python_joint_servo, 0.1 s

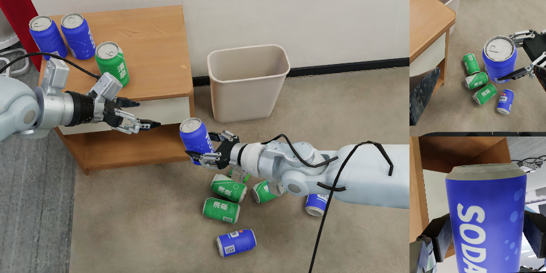R joints 29 36 -98 107 -92 -10 -5, 539 -56 384, 59 68 -43, -71 70 12, 65. L joints 128 44 -79 -89 -102 18 34, 563 44 508, 21 -77 -60, -85 -45 29, 95. Camera 86 1 1193, 50 -9 -86, -17 -98 0
right.servo_j([0.504, 0.624, -1.710, 1.863, -1.607, -0.183, -0.093])
right.gripper.move(0.065)
left.servo_j([2.242, 0.764, -1.372, -1.549, -1.775, 0.322, 0.590])
left.gripper.move(0.095)

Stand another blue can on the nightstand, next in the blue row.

right.servo_j([0.499, 0.632, -1.696, 1.848, -1.623, -0.219, -0.072])
right.gripper.move(0.023)
left.servo_j([2.268, 0.791, -1.376, -1.517, -1.760, 0.299, 0.631])
left.gripper.move(0.096)
